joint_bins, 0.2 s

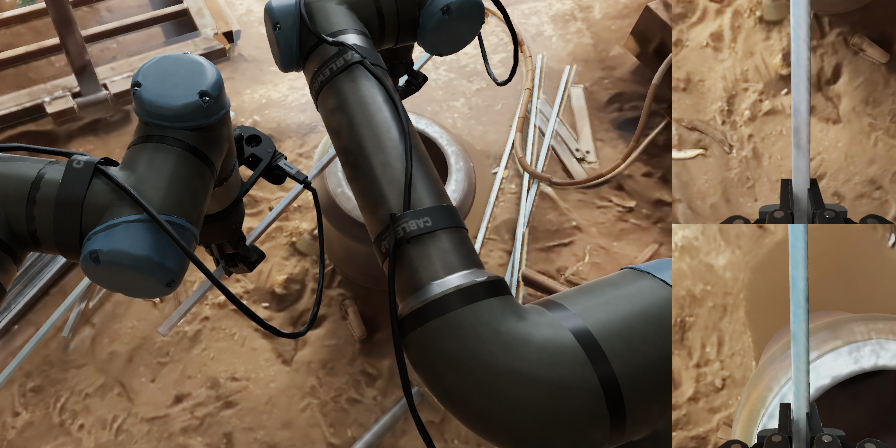R joints -56 -133 -42 -94 90 56, 721 64 238, 2 -2 -100, -37 -93 1, 12. L joints -82 -76 -112 -84 92 29, 387 196 250, -3 2 -100, -38 -93 -1, 11. Camera 126 -22 895, 48 13 -87, 26 -96 0

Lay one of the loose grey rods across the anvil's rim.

117 128 123 133 128 118 1 109 113 135 135 127 111 0
